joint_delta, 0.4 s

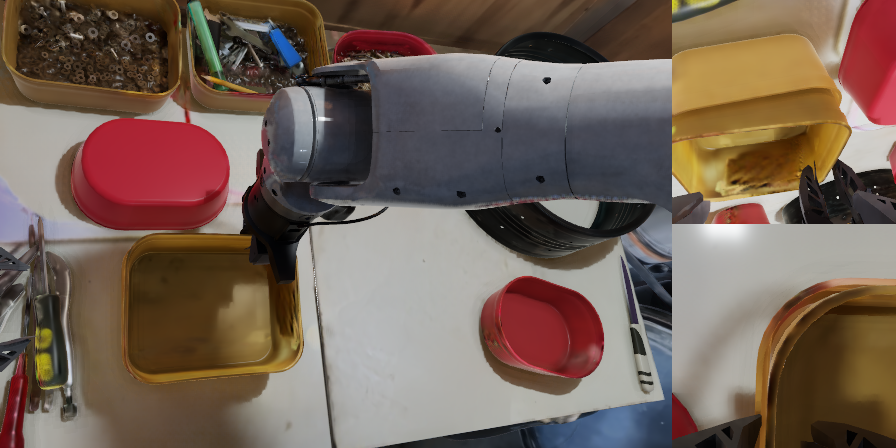R joints -141 99 121 -101 -75 -28 -29, 331 12 92, -8 -1 -100, -100 -2 8, 21. L joints 155 -28 -147 -122 149 6 71, 252 242 180, 20 -75 -63, 97 4 25, 56. Camera 152 203 720, 28 -42 -86, -12 -91 41

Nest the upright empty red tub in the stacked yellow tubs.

R604433491461445508388501 L500500500500500500500499
